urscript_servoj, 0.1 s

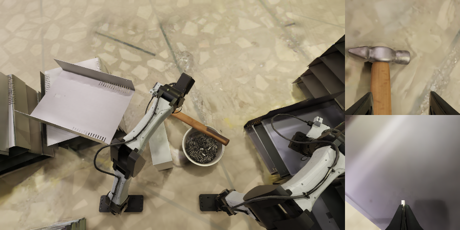R joints -55 91 90 -69 -8 -23, 220 -508 212, 30 -20 -93, -52 -85 1, 2. L joints -34 126 126 -69 -22 -89, 450 -4 174, 48 12 -87, 77 -54 35, 54. Camera 67 -17 881, 40 1 -92, -1 -100 -1
servoj([-0.9657, 1.5865, 1.5671, -1.2006, -0.1366, -0.3941]) # right
rq_move(251) # right
servoj([-0.6000, 2.2075, 2.1995, -1.2024, -0.3799, -1.5598]) # left
rq_move(115) # left

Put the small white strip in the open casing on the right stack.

servoj([-0.9910, 1.6521, 1.5744, -1.1249, -0.1903, -0.4302]) # right
rq_move(255) # right
servoj([-0.6236, 2.1891, 2.0311, -1.1026, -0.3260, -1.6057]) # left
rq_move(112) # left
